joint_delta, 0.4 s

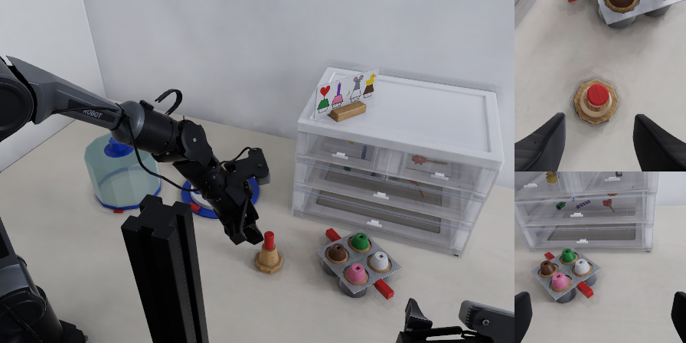R joints 7 2 -1 0 23 8, 171 -251 184, 91 23 -33, 20 -97 -14, 98. L joints -33 96 -50 -35 26 59, 294 68 107, 25 -43 -87, -86 -52 1, 46. Camera -199 -140 657, 72 30 -62, 38 -93 0

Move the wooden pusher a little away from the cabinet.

L494518495484486514495
